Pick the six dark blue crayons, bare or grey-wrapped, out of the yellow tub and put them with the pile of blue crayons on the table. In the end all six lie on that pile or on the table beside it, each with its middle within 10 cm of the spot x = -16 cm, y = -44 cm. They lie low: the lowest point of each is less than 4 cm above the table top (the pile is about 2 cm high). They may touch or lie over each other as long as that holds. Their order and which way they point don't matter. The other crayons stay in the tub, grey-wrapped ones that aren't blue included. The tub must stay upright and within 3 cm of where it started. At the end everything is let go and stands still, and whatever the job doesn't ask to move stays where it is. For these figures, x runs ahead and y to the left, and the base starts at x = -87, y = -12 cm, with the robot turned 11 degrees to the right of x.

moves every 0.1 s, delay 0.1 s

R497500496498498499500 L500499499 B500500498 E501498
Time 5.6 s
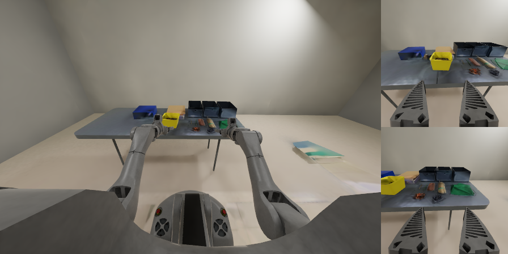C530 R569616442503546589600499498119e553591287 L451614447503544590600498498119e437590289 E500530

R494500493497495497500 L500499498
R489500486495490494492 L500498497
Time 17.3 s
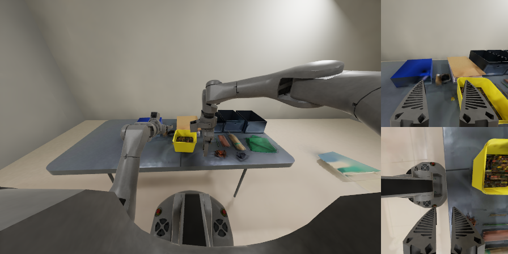C530 R525619381501600499503501600048e582520329 L451605434503544590600498498119e437593282 E500530

B519512499
B519512499
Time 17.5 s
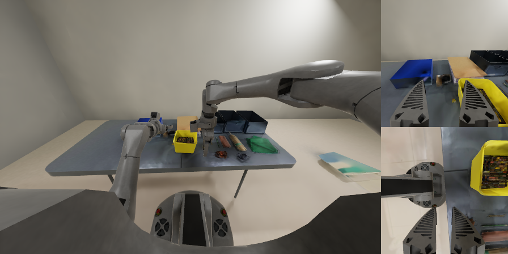C530 R525619381501600499503501600048e582520329 L451605434503544590600498498119e437593282 E500530

B519511498
B519511498
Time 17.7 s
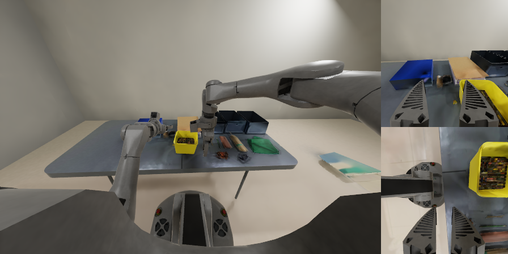C530 R525619381501600499503501600048e582520329 L451605434503544590600498498119e437593282 E500530

B519511499
B518512499
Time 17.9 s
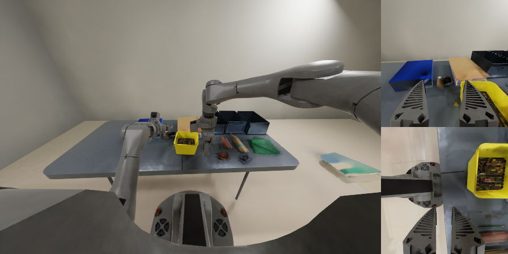C530 R525619381501600499503501600048e582520329 L451605434503544590600498498119e437593282 E500530

B518512499
B518512499
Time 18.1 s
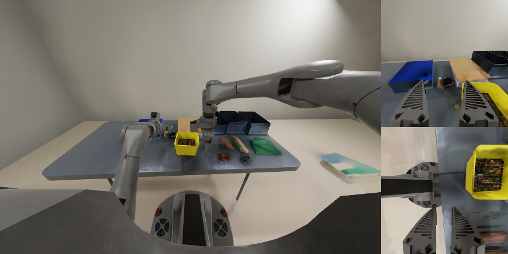C530 R525619381501600499503501600048e582520329 L451605434503544590600498498119e437593282 E500530

B519512499
B519512499
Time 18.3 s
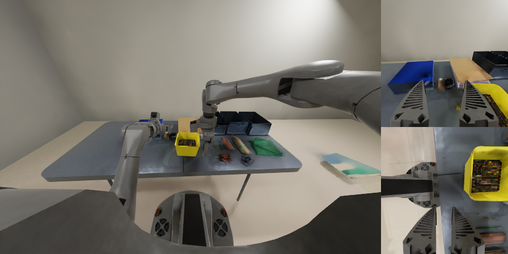C530 R525619381501600499503501600048e582520329 L451605434503544590600498498119e437593282 E500530

B519512499
B519512499
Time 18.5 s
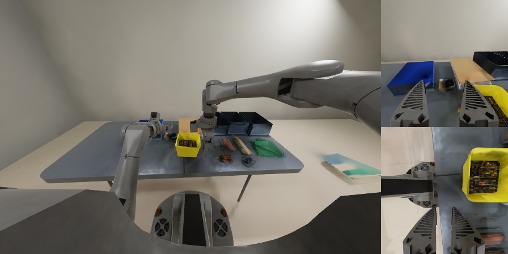C530 R525619381501600499503501600048e582520329 L451605434503544590600498498119e437593282 E500530

B519512499
B519511499
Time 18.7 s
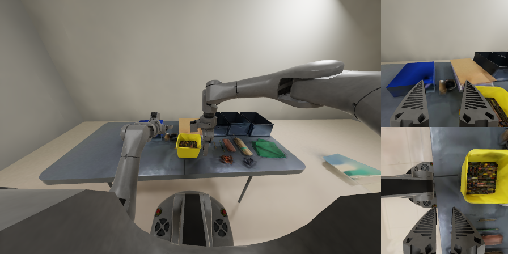C530 R525619381501600499503501600048e582520329 L451605434503544590600498498119e437593282 E500530

B519511499
B519511499
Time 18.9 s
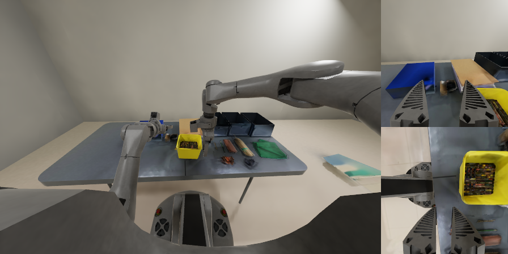C530 R525619381501600499503501600048e582520329 L451605434503544590600498498119e437593282 E500530

B519512499
B519512499
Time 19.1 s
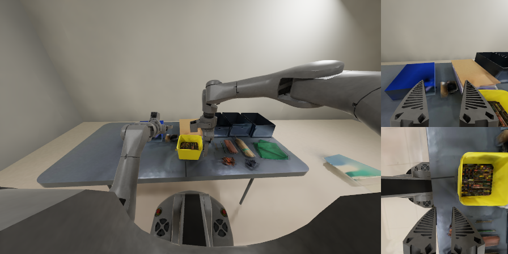C530 R525619381501600499503501600048e582520329 L451605434503544590600498498119e437593282 E500530

B519512499
B519512499
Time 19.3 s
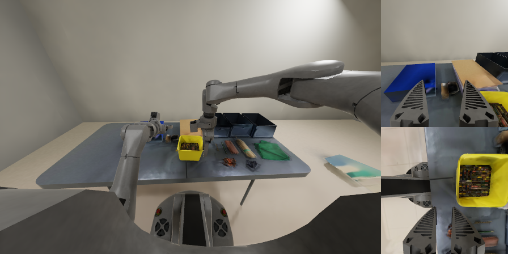C530 R525619381501600499503501600048e582520329 L451605434503544590600498498119e437593282 E500530

B519512498
B519512498
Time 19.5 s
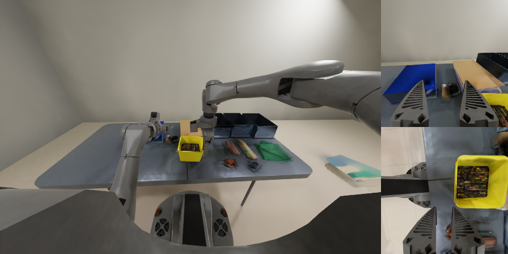C530 R525619381501600499503501600048e582520329 L451605434503544590600498498119e437593282 E500530

B519512499
B519512499
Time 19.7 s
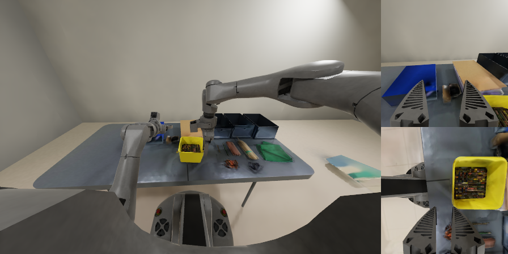C530 R525619381501600499503501600048e582520329 L451605434503544590600498498119e437593282 E500530

B519511499
B519511499
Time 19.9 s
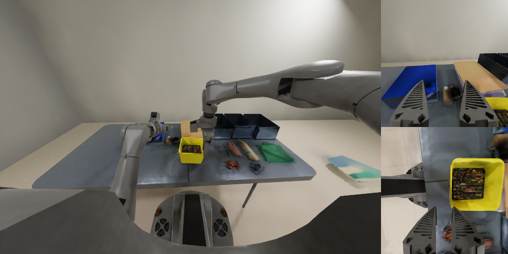C530 R525619381501600499503501600048e582520329 L451605434503544590600498498119e437593282 E500530

B519511499
B519512499
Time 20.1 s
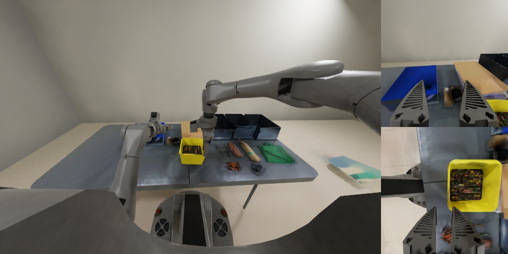C530 R525619381501600499503501600048e582520329 L451605434503544590600498498119e437593282 E500530

B519512499
B519512499
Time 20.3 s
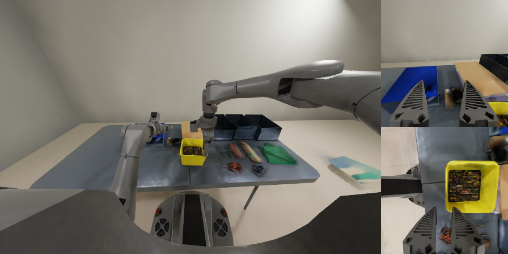C530 R525619381501600499503501600048e582520329 L451605434503544590600498498119e437593282 E500530

B519512499
B518512499
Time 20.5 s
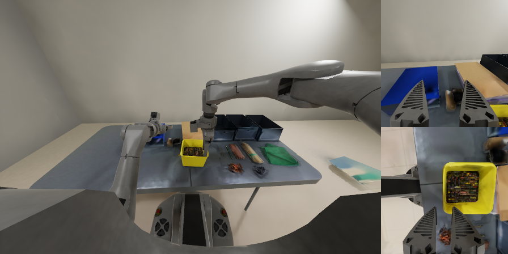C530 R525619381501600499503501600048e582520329 L451605434503544590600498498119e437593282 E500530

B518512498
B518512498
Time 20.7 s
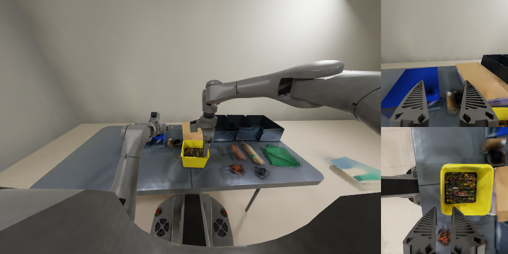C530 R525619381501600499503501600048e582520329 L451605434503544590600498498119e437593282 E500530

B519512499
B519511499
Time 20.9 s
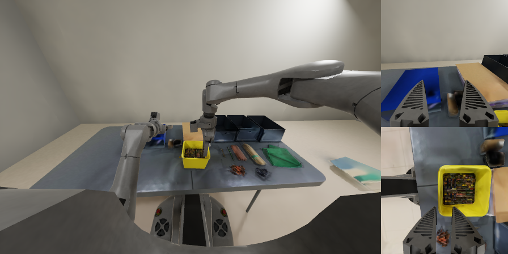C530 R525619381501600499503501600048e582520329 L451605434503544590600498498119e437593282 E500530

B519511499
B519511499
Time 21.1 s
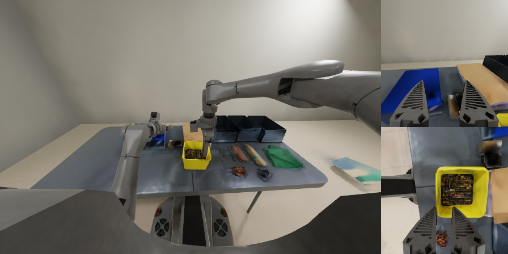C530 R525619381501600499503501600048e582520329 L451605434503544590600498498119e437593282 E500530

B519512499
B519512499
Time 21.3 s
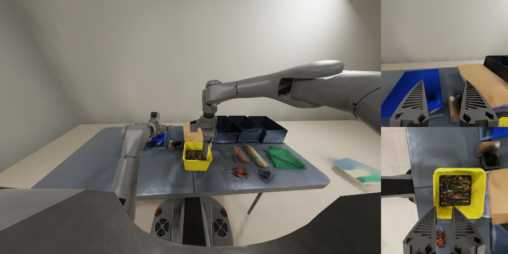C530 R525619381501600499503501600048e582520329 L451605434503544590600498498119e437593282 E500530

B519512499
B515510499
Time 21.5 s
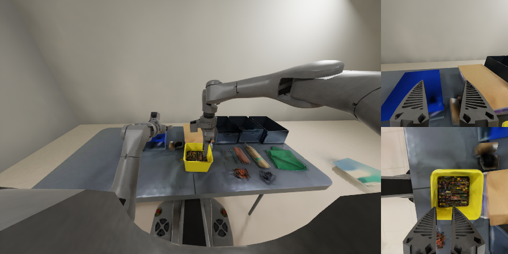C530 R525619381501600499503501600048e582520329 L451605434503544590600498498119e437593282 E500530

B510507499
B506505499
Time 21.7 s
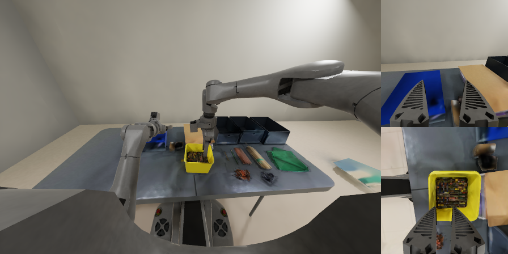C530 R525619381501600499503501600048e582520329 L451605434503544590600498498119e437593282 E500530

hold
hold
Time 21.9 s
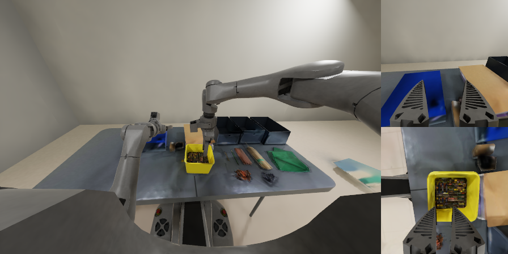C530 R525619381501600499503501600048e582520329 L451605434503544590600498498119e437593282 E500530

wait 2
R498511497
R497521493
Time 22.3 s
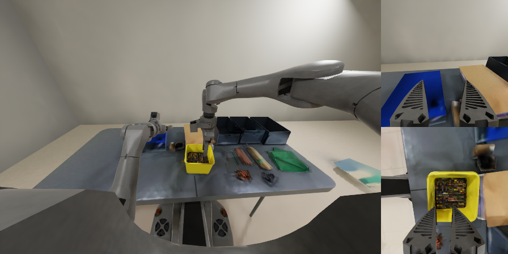C530 R525619381501600500503500600048e582521329 L451605434503544590600498498119e437593282 E500530

R497535491
R499544493
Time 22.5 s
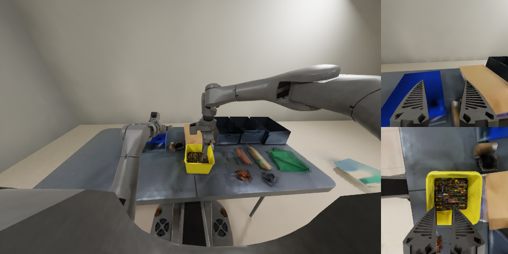C530 R524624380501600500503500600048e581524329 L451605434503544590600498498119e437593282 E500530

R500541495
R499533497
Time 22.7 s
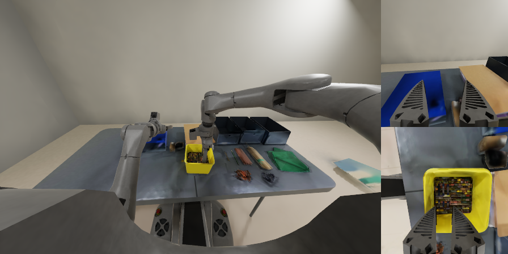C530 R524632380501600500503500600048e581529329 L451605434503544590600498498119e437593282 E500530

R499524498
R500518498
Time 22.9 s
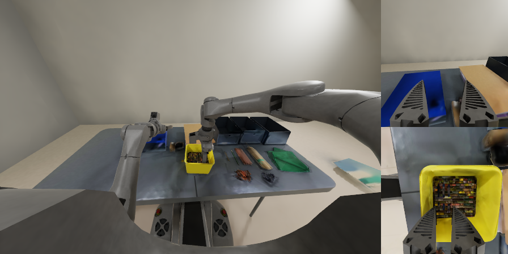C530 R524638379501600500503500600048e580532328 L451605434503544590600498498119e437593282 E500530

R500510499
R500505499
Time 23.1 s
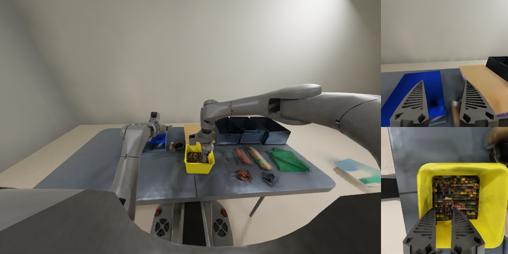C530 R524640379501600499503501600048e580534328 L451605434503544590600498498119e437593282 E500530

R500502500
hold
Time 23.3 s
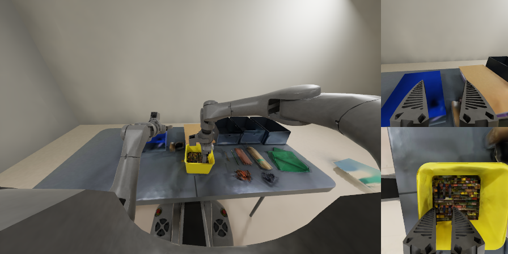C530 R524641379501600499503501600048e580534328 L451605434503544590600498498119e437593282 E500530

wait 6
R500500500500500500494
R500500500500500500494
R500500500500500500488
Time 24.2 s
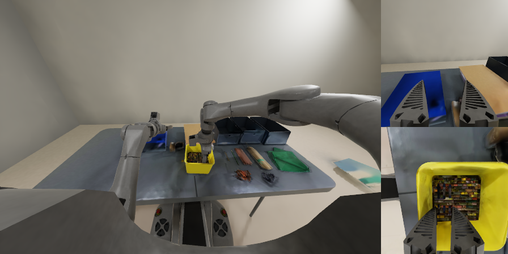C530 R524641379501600499503501600043e580535328 L451605434503544590600498498119e437593282 E500530

R500500500500500500488
R500500500500500500488
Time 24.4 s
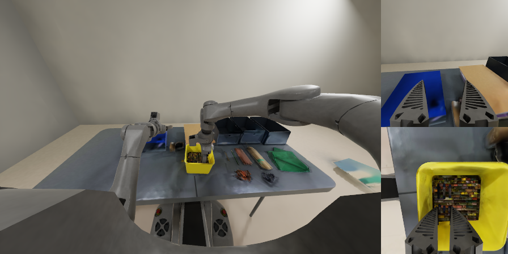C530 R524641379501600499503501600033e580535328 L451605434503544590600498498119e437593282 E500530

R500500500500500500488
R500500500500500500488
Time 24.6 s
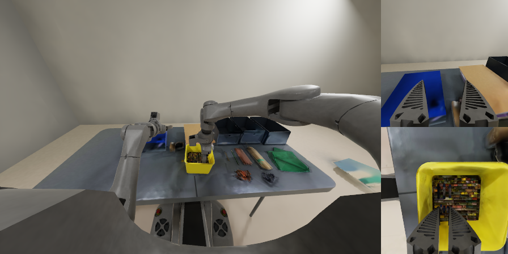C530 R524641379501600499503501600023e580535328 L451605434503544590600498498119e437593282 E500530

R500500500500500500489
R500500500500500500490
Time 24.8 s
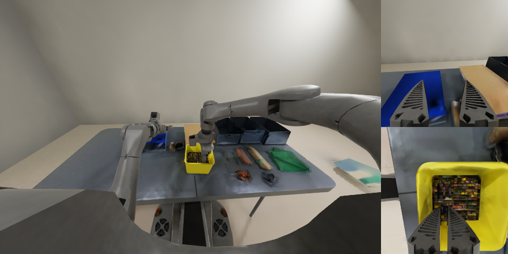C530 R524641379501600499503501600019e580535328 L451605434503544590600498498119e437593282 E500530

R500500500500500500494
R500500500500500500494
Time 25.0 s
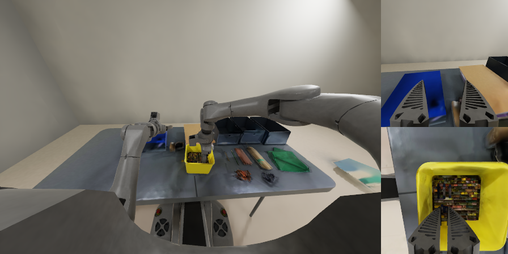C530 R524641379501600499503501600018e580535328 L451605434503544590600498498119e437593282 E500530

R500491501500500500494
R500481502500500500504
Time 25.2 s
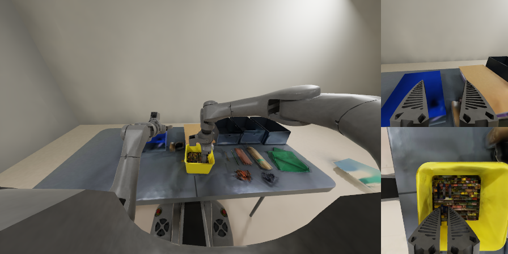C530 R524641379501600499503501600018e580534328 L451605434503544590600498498119e437593282 E500530

R501476503
R502476503
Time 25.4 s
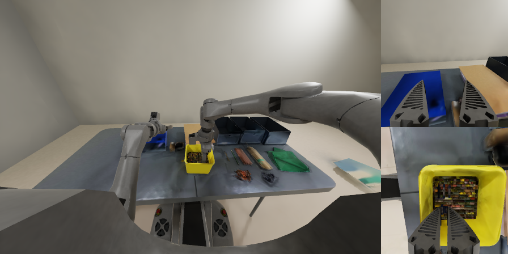C530 R524637380501600500502500600018e580532328 L451605434503544590600498498119e437593282 E500530

R501485501
R501494500
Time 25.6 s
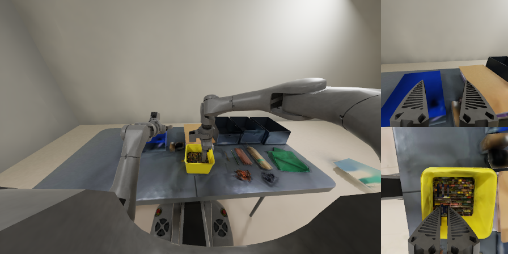C530 R524634380501600500502500600018e580530329 L451605434503544590600498498119e437593282 E500530

R501498498
R501498498
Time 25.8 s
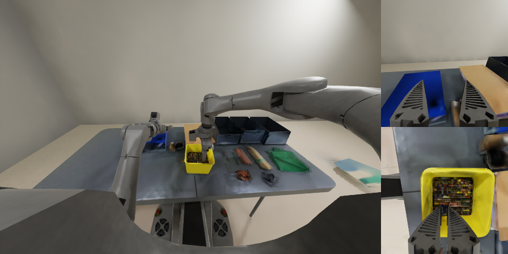C530 R524633380501600500502500600018e580529329 L451605434503544590600498498119e437593282 E500530

R501498498
R501498498
R500498499
hold
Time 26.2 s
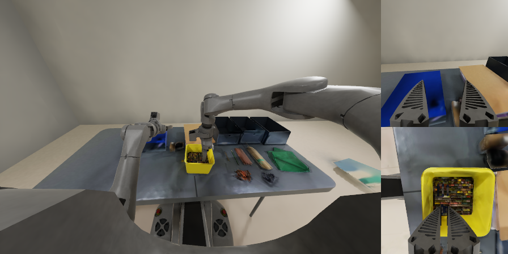C530 R524633380501600500503500600018e580529329 L451605434503544590600498498119e437593282 E500530

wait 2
R503489499
R506478499
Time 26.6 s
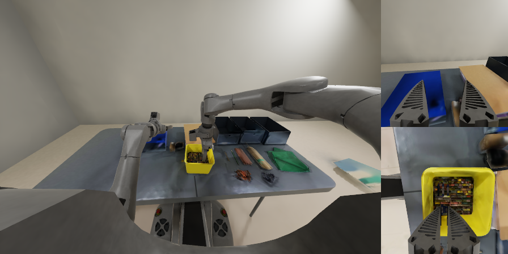C530 R524632380501600499503501600018e581529329 L451605434503544590600498498119e437593282 E500530

R518469499500503500500
R528464497500507500500
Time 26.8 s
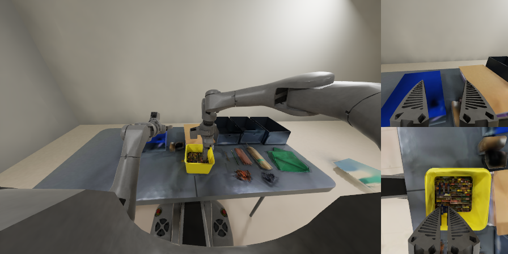C530 R526627379501600499503501600018e583525328 L451605434503544590600498498119e437593282 E500530

R545474496501514500500
R557486494501519500500
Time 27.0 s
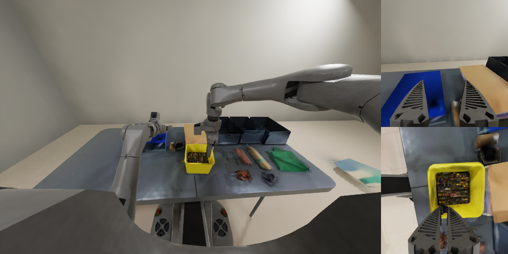C530 R533621378501600498510502600018e588522327 L451605434503544590600498498119e437593282 E500530

R567498492500524500500
R569504491500528500500e541507476
